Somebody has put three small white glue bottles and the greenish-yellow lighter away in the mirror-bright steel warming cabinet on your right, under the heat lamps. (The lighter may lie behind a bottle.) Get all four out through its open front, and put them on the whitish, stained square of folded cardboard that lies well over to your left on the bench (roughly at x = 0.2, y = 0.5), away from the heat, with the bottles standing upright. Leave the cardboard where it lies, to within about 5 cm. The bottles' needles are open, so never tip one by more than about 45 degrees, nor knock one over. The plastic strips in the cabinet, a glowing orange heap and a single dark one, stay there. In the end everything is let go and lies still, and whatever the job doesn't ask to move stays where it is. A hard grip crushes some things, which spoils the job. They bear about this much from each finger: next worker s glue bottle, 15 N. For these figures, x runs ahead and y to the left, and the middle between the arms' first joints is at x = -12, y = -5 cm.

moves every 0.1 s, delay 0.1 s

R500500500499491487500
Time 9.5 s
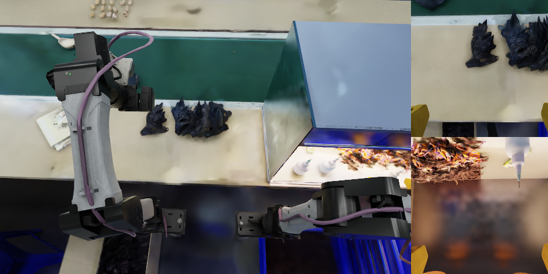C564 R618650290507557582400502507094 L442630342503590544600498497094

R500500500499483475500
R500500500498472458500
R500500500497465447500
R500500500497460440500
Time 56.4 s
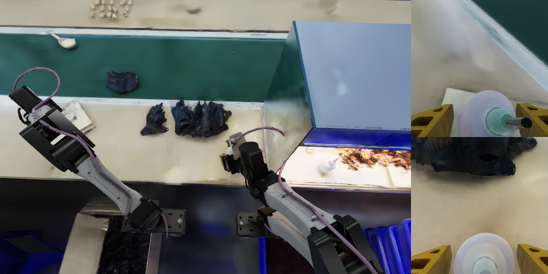C564 R518693330469564570592501539060 L335689373444566550566498575059

hold
hold
hold
R501497495 L508492494
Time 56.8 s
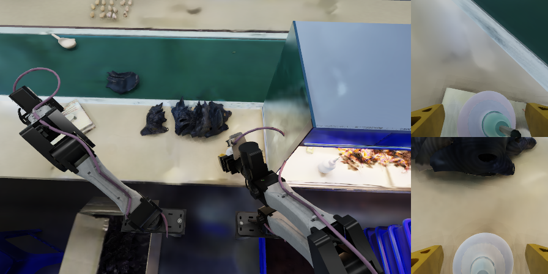C564 R518693330470564570592501539067 L335689373444566550566498576067

R503493491 L514484488
R506485485 L523474483
R509482479 L528459481501502502500
R509487480 L522458486502502503500
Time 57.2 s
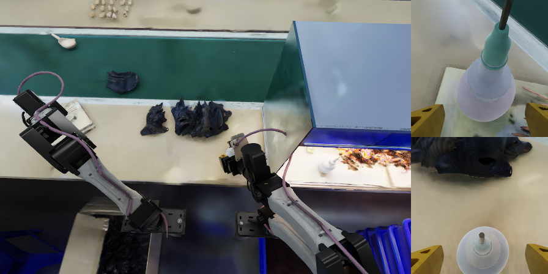C564 R519689328469562572592501539067 L341690368446568549566498576067

R507488475494500499500 L527462489501505503500
R504486472492499500500 L534472491500509502500
R502489477493500500500 L530484493499508500500
R502488475493500501500 L533485495500510500500
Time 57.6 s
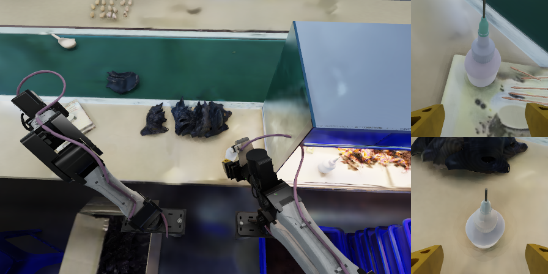C564 R521684321468562571592502540067 L348682362446568550567500574067

R502487473492501502500 L537483498501512501500
R503490478493501501500 L533484499501511501500
R504486478494502502500 L535480502502513502500
R506487475492503503500 L538480502502514502500
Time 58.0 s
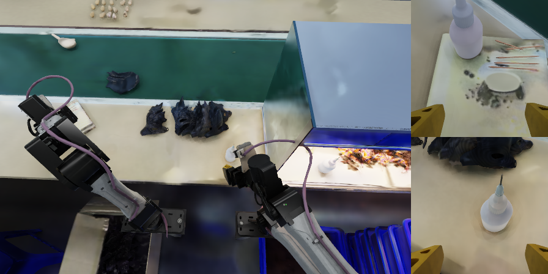C564 R521679314466565568591506540067 L358681359451569553574500568067

R505487480494502503500 L533485501501512501500
R507485479494503504500 L536485501501513501500
R510485476493503503500 L539486500501514501500
R507487480495502503500 L535489499501511501500
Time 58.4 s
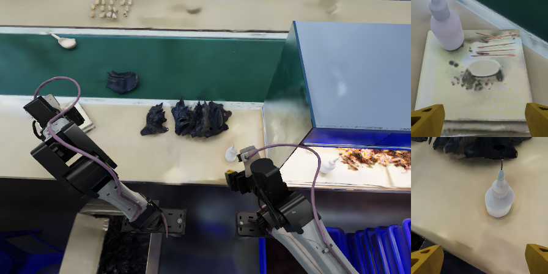C564 R522676307464567565592512539067 L368680356457570557580500560067

R510485480495503504500 L538488499501513501500
R514486478494504503500 L540488499501514501500
R512487482495503503500 L534490498501512500500
R512485481496504503500 L538490498501513500500
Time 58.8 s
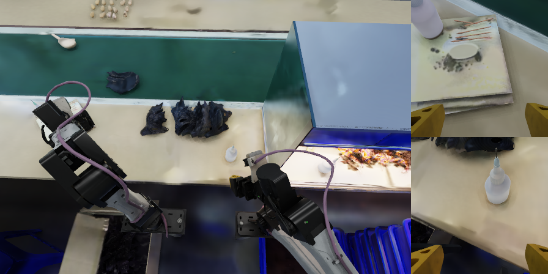C564 R525672302464568564592515536067 L377679354462570560585501553067

R513487479495504503500 L541490497501514500500
R510488482496502503500 L536493498500512500500
R515486483497506502500 L539492498500513499500
R518488482497508501500 L542493497500514499500
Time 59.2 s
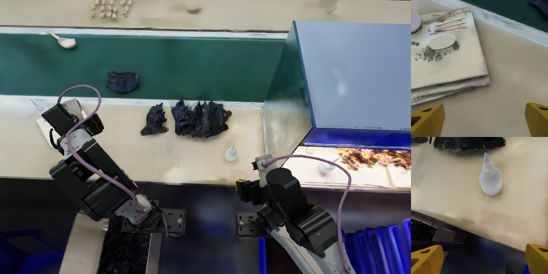C564 R529669298467569564594518529067 L386678352468570564590501544067

R519485479497508500500 L551495493500516499500
R514488484498505500500 L541495495500513499500
R518491486498510498500 L540495495500513499500
R525494487498516497500 L541496494500514499500
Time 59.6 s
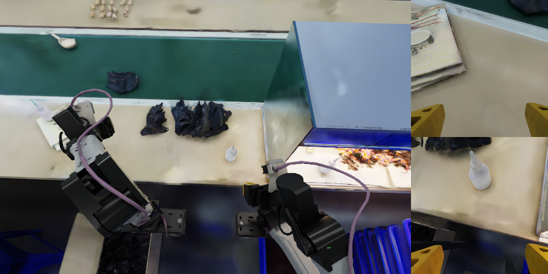C564 R534665293472571565596519521067 L397677350475570567594502534067

R521493490499514497500 L537498494500512498500
R517493489500512496500 L540497494500513498500
R517495489500514495500 L543497494500514499500
R513495491500510496500 L538498494500512498500
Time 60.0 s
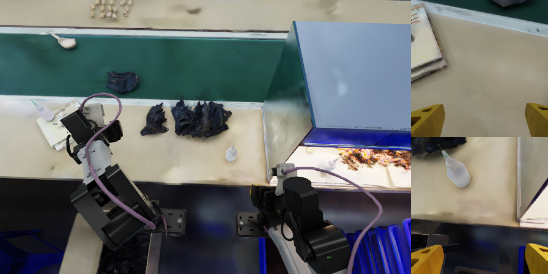C564 R541664291487573567599516502067 L407677347481570569597502524067

R508495490501507496500 L541498492500513498500
R508496491500508495500 L542498491499514498500
R507496493501508496500 L537499493499512498500
R508496494501509496500 L540499492499513498500
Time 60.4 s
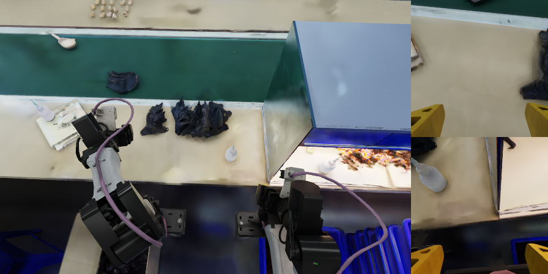C564 R547664288507574567597510479067 L419677345490570571599502512067

R508496495501508495500 L542500490499513498500
R507496496501507496500 L537501490499512498500
R510496496501510495500 L539501489499513498500
R511497497501510495500 L542501489499513497500
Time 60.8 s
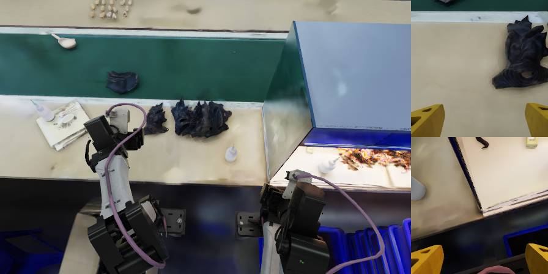C564 R550665287516575564595506469067 L428676342497570572600502502067

R510496497501509495500 L537502490499512497500
R512498498501511495500 L539501489499512497500
R514499499500513494500 L540501488499512497500
R512499500500511494500 L535501489498511498500
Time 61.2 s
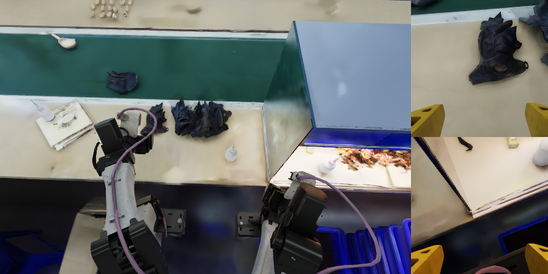C564 R554665285529574560589502454067 L439677340507569572599502489067

R514500502500511494500 L536501487498511498500
R515500506501509493500 L537502486498511497500
R512499508502505494500 L532503487498509497500
R517499508503507493500 L533503486498509498500
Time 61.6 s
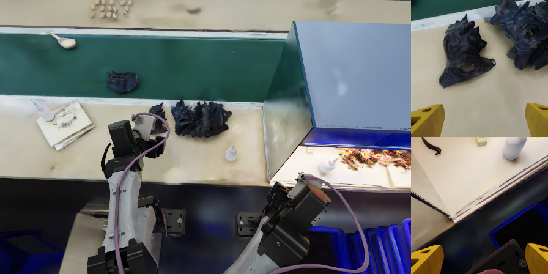C564 R558666284542575551579497439067 L449676337516569571597502477067

R521499510503505492500 L535503485497509498500
R518498510503504494500 L529503487497508498500
R522497512504504494500 L530503486498508498500
R524497516504501494500 L531503485498508498500
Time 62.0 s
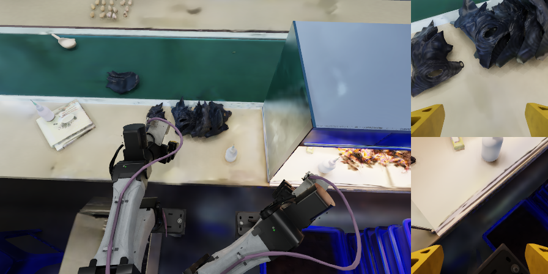C564 R564668284551573545571494430067 L459676334525568569594501465067

R529500518504501495500 L541503482498512498500
R523498515503501496500 L528503486498508499500
R525496516504500495500 L526501487499507499500
R528496517505499495500 L529501487499508499500
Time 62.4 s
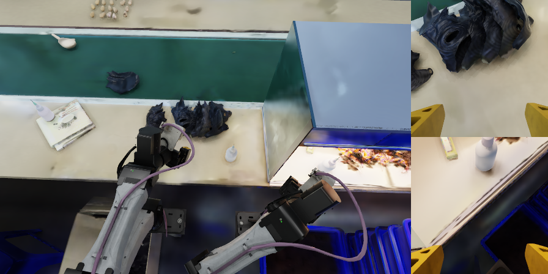C564 R570670287553572545570493429067 L470676330535568565588500453067

R524498514504499497500 L525502488499507499500
R524498517505495497500 L527501488499507498500
R524496522506490496500 L529499489501507498500
R519496520506490497500 L525497492501506498500
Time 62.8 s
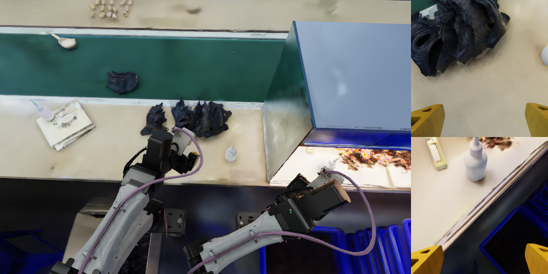C564 R577671289555571544567494426067 L479678326542569560582499443067

R521497521506488497500 L527497492502507498500
R522496523507487496500 L528497492502507498500
R518496520506489496500 L525497493502506498500
R517496520507489496500 L524497493502506498500
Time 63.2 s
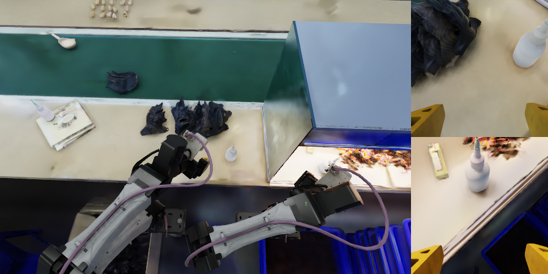C564 R583673293551571549572497430067 L489678321550568554575499433067

R516494519507489495500 L520496495502504498500
R517496518507490496500 L522497494502505498500
R514497516506491497500 L520496495502504498500
R511495514506492497500 L516495497502503497500
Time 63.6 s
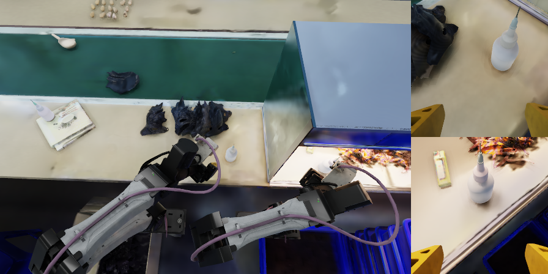C564 R588674296547569555576499435067 L496678318554567550569499428067

R509494512505492496500 L513494498502502497500
R508495511505493497500 L512494499502502497500
R507496510504494497500 L511495498502502498500
R506496509504494498500 L511495498
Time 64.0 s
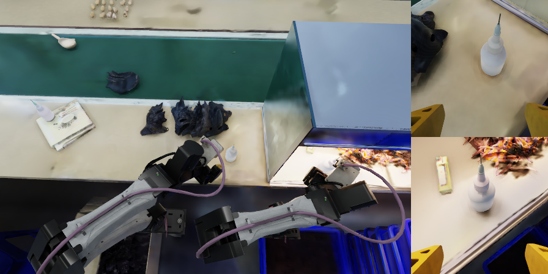C564 R591674298546567558579500438067 L500678317557566548566499425067

R505496509504494498500 L510495498502502498500
R505497509504495498500 L510494499
R503496508504495498500 L507494500
R502495507504496498500 L505494500
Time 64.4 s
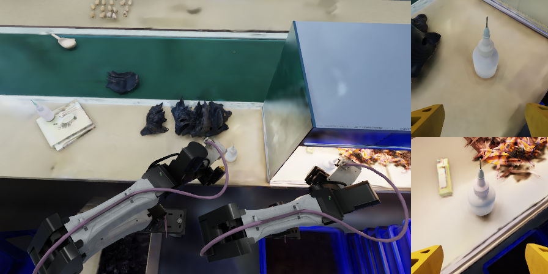C564 R592674299545566560580500440067 L503678316558566547564499423067

R500496506503496498500 L503494501
R500497505503497499500 L502494501
R500497505503497499500 L502494501
R500498505503497499500 L502494500
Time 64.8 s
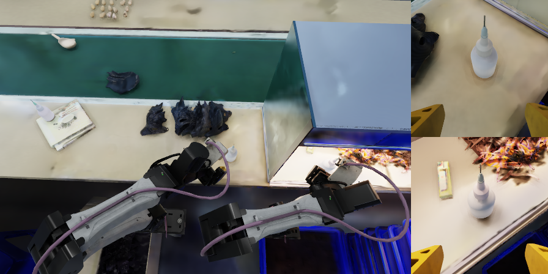C564 R592674300545565561580500440067 L503679316558567547564499423067

R500498504502497499500 L502494500
R500499502 L502494501
L501495501
L501496501
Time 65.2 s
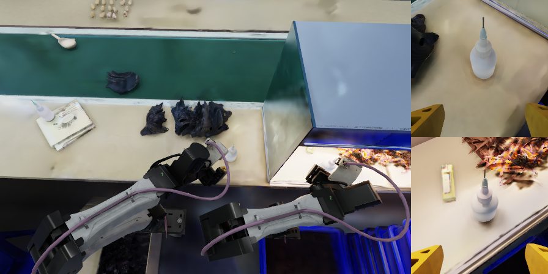C564 R592674301544564563582501442067 L503679316558566548564499423067

L501496501
L501497501
L501497501
L501498501
L501498501
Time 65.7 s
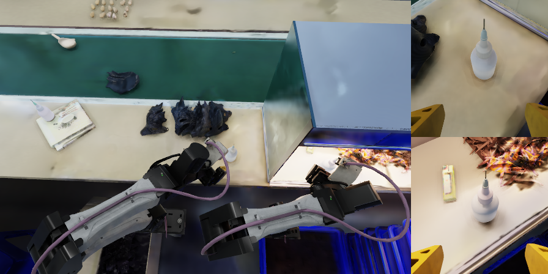C564 R592673301544564563582501443067 L503678316558566548565499424067

hold
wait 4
R502503502 L503502502
R504506505 L507505505
R509513511 L513510510
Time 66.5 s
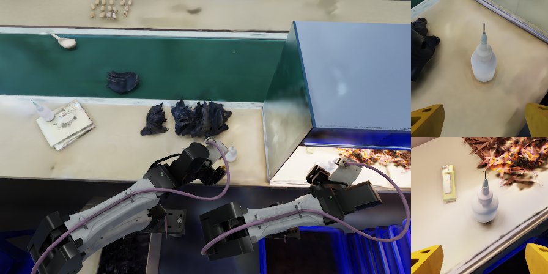C564 R593673301544564563582501443067 L504677316559565549565499424067

R512519515 L517514514
R516522517 L520515517
R520519518500503498500 L522513518
R523516519501504496500 L524510520503501496500
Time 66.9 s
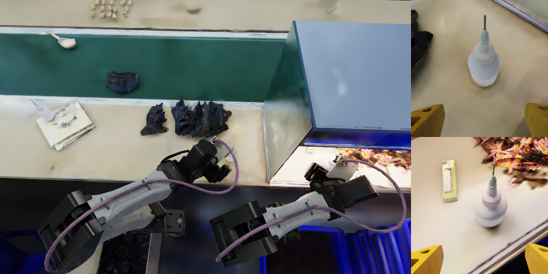C564 R594681305539566564584503445067 L508685320556569546565499424067

R523513519501504495500 L524508520503501496500
R519506514502504495500 L518504515503501496500
R518503512502504494495 L515503512503500496495
R516503511502504495495 L513503510503500497495
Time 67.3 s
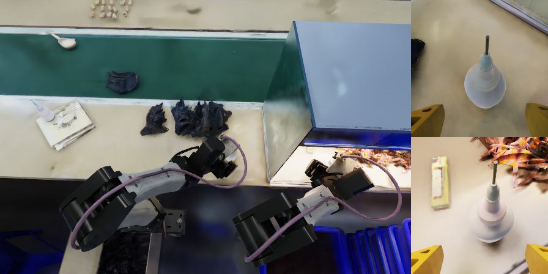C564 R599687310539567563583504445066 L513689325557568547565499424067

R512507511501503497495 L512507509502500499495
R510507510501503497500 L510508508
R508503506501503497500 L507505505
R507502506501503497500 L505504503
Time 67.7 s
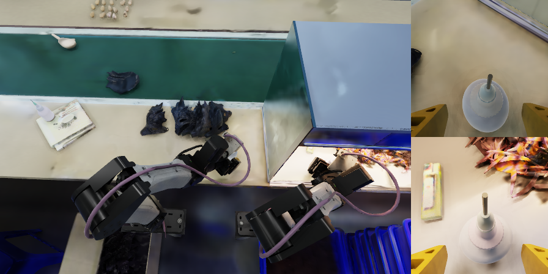C564 R602689313540566563583503444061 L517691328558566548565499424062

R507502506500503498500 L505505503
R506505506 L505507503
R506506506 L505509503
R506504506 L504509502
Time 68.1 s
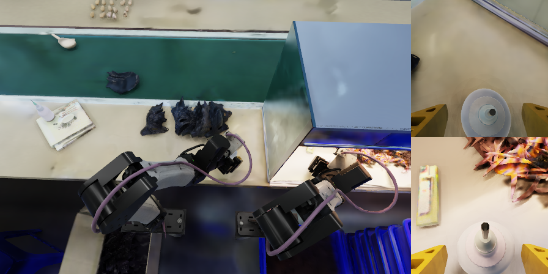C564 R603691315541566563583502444061 L519692329558565548565499424062

R505501505 L503506501
R504499503 L501504500
R504498502 L500503499
R503499501 L500504498
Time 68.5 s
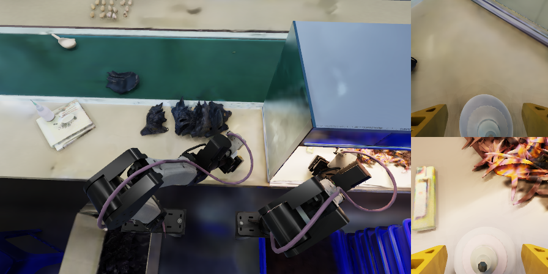C564 R604692316542565563582502443061 L520692330559565548565499424062

R502500501 L499505498
L499505498
L499505498
L498504498
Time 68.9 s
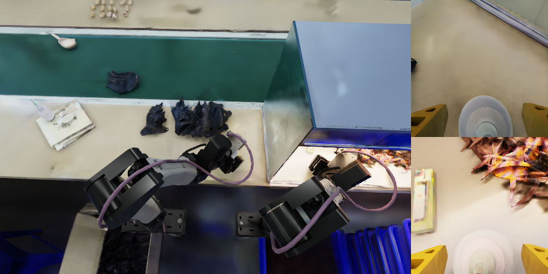C564 R604691316543565563582501443061 L520693330559565548564499424062

L498503499
L498503499
L498502499
L498502499
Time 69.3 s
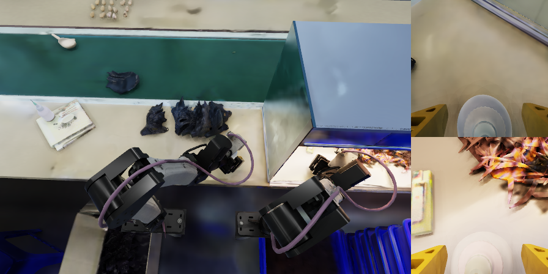C564 R605691316544565562581501442061 L520693330558565548564499424062

L498502499
L498502499
L498502499
L499502499
L499502499
L499502499
R499500500500499500495 L499502499499500500495
R499500500500499500495 L499502499499500500495
R499500500500499500495 L499502499499500500495
R499500500501499500495 L499501499499501500495
R499500500501499500495 L500501499499501500495
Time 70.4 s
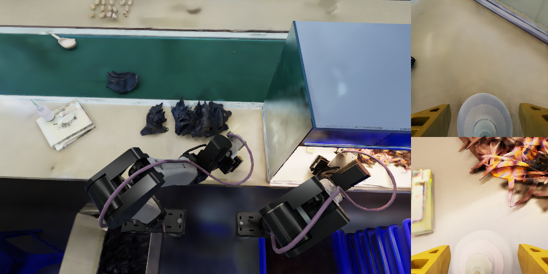C564 R605692316544565562581501442054 L520693329558566548564499424056

R500499500501499500495 L500501499500501500495
R501498501501500500495 L500501499500500500495
R501498501500500499495 L500501499500500500495
R501498501500500499495 L501499500500500500495
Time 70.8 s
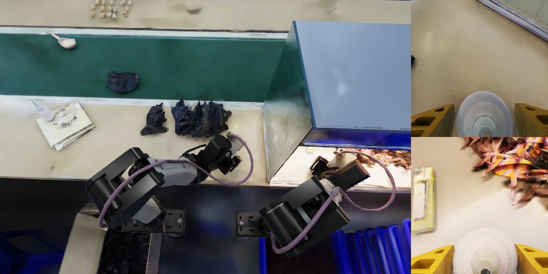C564 R604692316543565562582502442046 L519694329558566548564499424048

R502498500500500499495 L501499501500500499495
R502498500 L501499501500500500495
R502498500 L501499501500500500495
R501498501 L501498500500500499495
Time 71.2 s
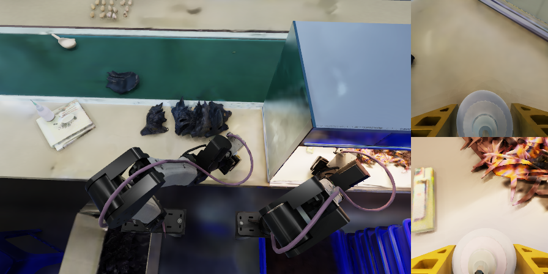C564 R604692316543565562582502442044 L519694329558566548564499424042

R501498501 L501498501
R501498501
R502498500
R502498500
R501498500
R501499501
R501493501 L500490500
R501487500 L499482501
R496478495501502500500 L489473503501498499500
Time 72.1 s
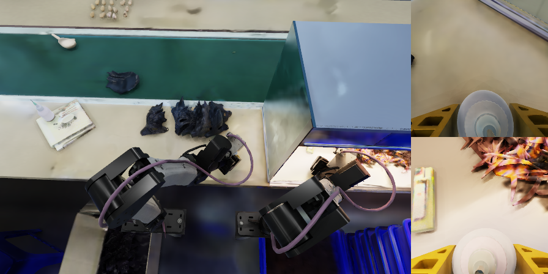C564 R604692316543565562582501442044 L519694329558566548564499423040

R490471490501503500500 L480466507502495498500
R483474484501505501500 L471469508503493497500
R479482481500506504500 L467477507502493498500
R477491478498507506500 L464486504501493500500
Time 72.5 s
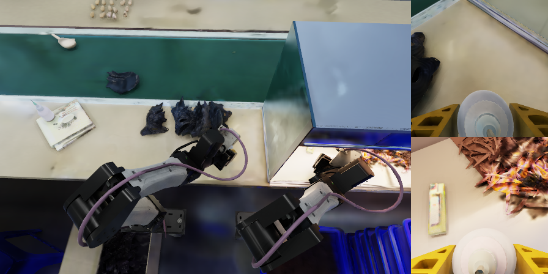C564 R602681315547560565582499442044 L514684332558562553569498427040

R477497477497508508500 L463495500499493502500
R483502482497508508500 L473501497499496503500
R485503484497507507500 L477501497499497502500
R487503486497507506500 L480502497499497502500
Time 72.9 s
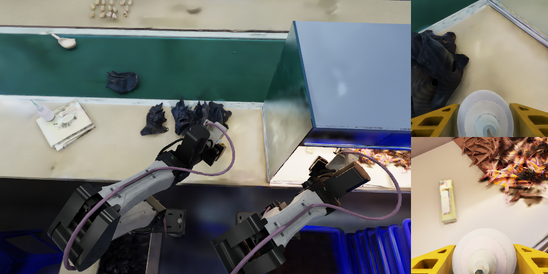C564 R596677310548561563579500439044 L504679334554561558575497434040

R488499486498507505500 L479500498500496501500
R490497488499506503500 L482499498500497501500
R493499492499505503500 L488500498
R495500494499504503500 L490501498500499502500
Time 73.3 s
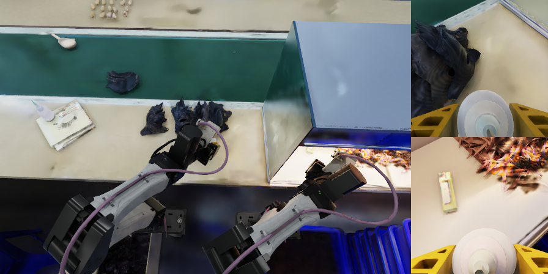C564 R592676307550563560576501436044 L499678335551560561578497437040

R495499495499504503500 L491501497
R495497495500504502500 L489500498501499501500
R495495495500504501500 L488499499
R496494495500504501500 L488500499501498501500
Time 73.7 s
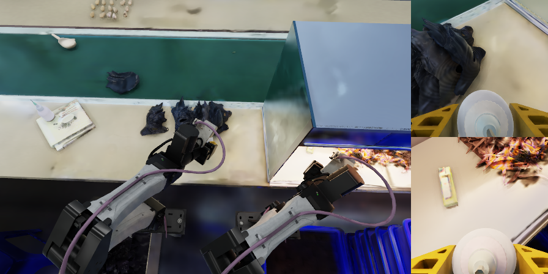C564 R591677305550564558575502434044 L496678335550560562579497439040

R496496495500503502500 L491500498
R498497496500503501500 L494501497
R499498497 L496502497
R500498498 L497503497
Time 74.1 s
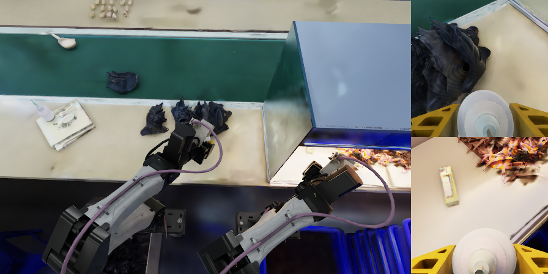C564 R590676305550564558575502434044 L494677335549560563580497440040

R500498498 L497502497
R501498498 L497502498
R501498499 L498501498
R501498500
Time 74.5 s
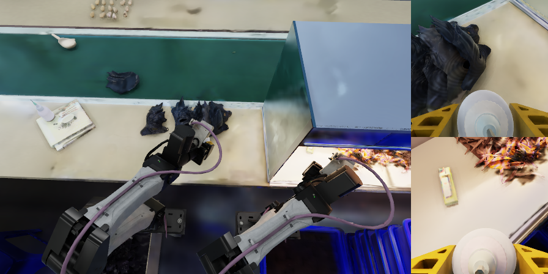C564 R589675304551564557574502432044 L494678335549561563580498440040

hold
hold
hold
hold
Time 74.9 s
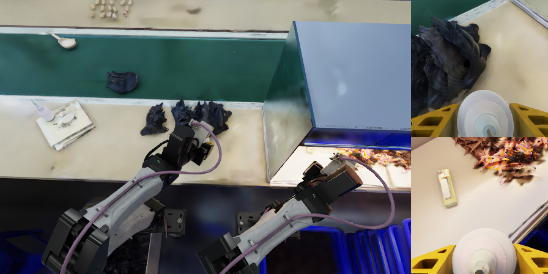C564 R590675304552564557573502432044 L493678334549561563580498440040

R496498498 L493499501500498500500
R493496495500501501500 L486497503500496499500
R485493489500503501500 L474494504501493499500
R480490485500504501500 L467492504501491499500
R475491482499505502500 L464493503501490500500
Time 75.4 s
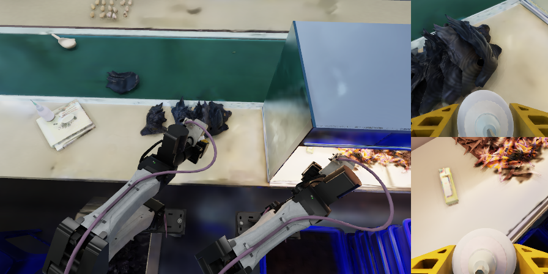C564 R587673303553563557572502431044 L488676336545559567584498445040

R473494480498505504500 L464494503500490500500
R472499479497505506500 L464497503499491500500
R471501477497505506500 L464498503498491500500
R471500477497504506500 L465496504499491500500
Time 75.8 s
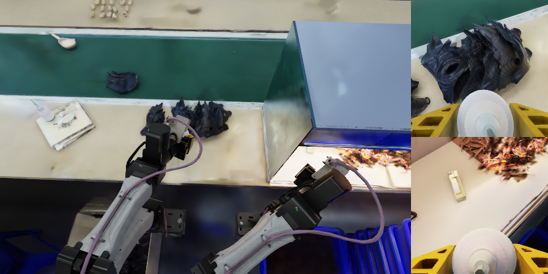C564 R579667299555560557571502429044 L474673339535557574591499458040

R471499478497502505500 L467493505500491500500
R470499479496499506500 L466490508501491500500
R469499480496496506500 L464487511501490500500
R468499481496494506500 L462484514502489500500
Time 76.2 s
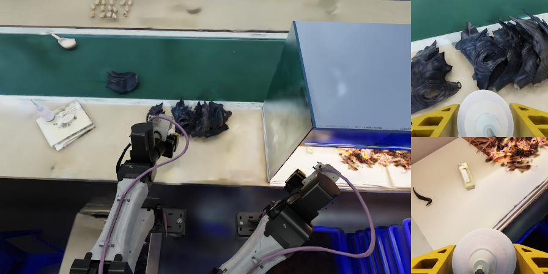C564 R568662294552562559573504432044 L459674340522559578597499474040

R477503486496496505500 L477482512503494500500
R476504492496491505500 L480485512503495500500
R473504497496485505500 L478486513503495500500
R470500500498479504500 L471485516503493500500
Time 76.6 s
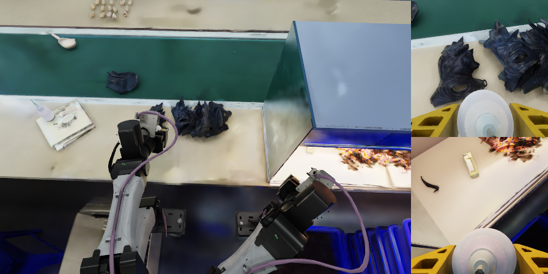C564 R562661290547565560576506435044 L450674342514560578599499484040

R470499501499477504500 L467481519505491501500
R474500500499478504500 L468480521506492501500
R478501498498481504500 L467480522506492501500
R480502498499483504500 L466481523506492501500
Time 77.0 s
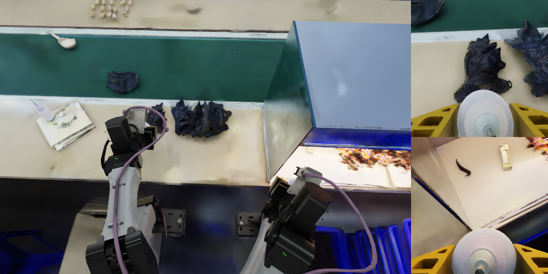C564 R553659291528566570590508457044 L441673345505562578600499495040

R482502498499484503500 L466481523506492501500
R483504500499484503500 L466482523506492502500
R481504501499482503500 L465483524506492502500
R481504502500482503500 L464484524506492502500
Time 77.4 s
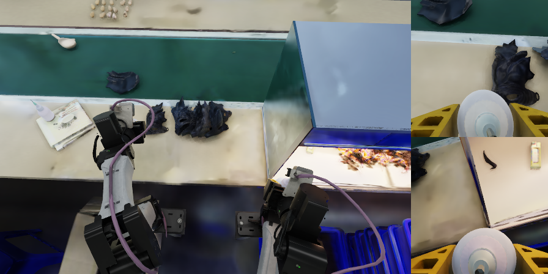C564 R548659290512567574596510476044 L430673350497562578600498505040

R480505502500481504500 L462485524506491502500
R479507504500480504500 L461485523505491502500
R479509506500480505500 L461485523505490502500
R480513511500482505500 L460486523505490502500
